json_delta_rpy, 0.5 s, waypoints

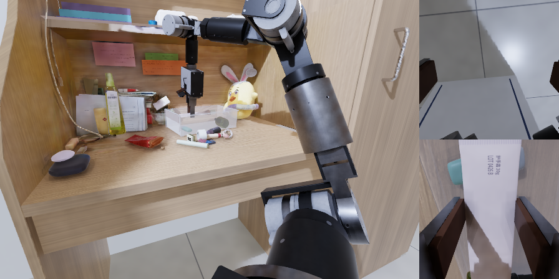R 538 -687 77, 12 -10 -99, 77 -62 16, 32. L 328 266 -100, 0 6 -100, -71 70 4, 74. Base. Head -62 17. Camera 92 -40 215, 47 -83 -31, -87 -49 -1

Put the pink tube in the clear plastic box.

{"right": {"position": {"x": 0.2, "y": -0.1, "z": -28.0}, "grip": 0.34}, "left": {"position": {"x": 0.1, "y": 0.0, "z": 0.0}, "rotation": {"roll": 0.0, "pitch": -0.1, "yaw": 0.0}}, "head": {"pan": 0.1, "tilt": 0.0}}
